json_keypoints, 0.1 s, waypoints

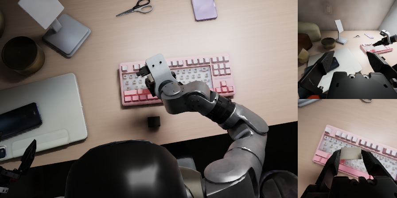R 298 -79 72, 62 14 -77, 27 -96 4, 49. L 164 273 198, 88 -40 -25, -39 -92 11, 82. Camera 86 -22 735, 22 -4 -98, -17 -99 0
{"right": {"points": [223.6, -95.7, 164.8, 288.7, -45.6, 70.8, 307.3, -111.5, 73.5]}, "left": {"points": [57.8, 321.1, 227.4, 143.7, 226.0, 203.4, 183.4, 319.5, 192.3]}}

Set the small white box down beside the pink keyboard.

{"right": {"points": [191.4, -151.3, 167.3, 230.2, -83.1, 71.3, 269.7, -131.0, 73.3]}, "left": {"points": [57.7, 321.1, 227.5, 143.7, 226.0, 203.4, 183.3, 319.5, 192.4]}}
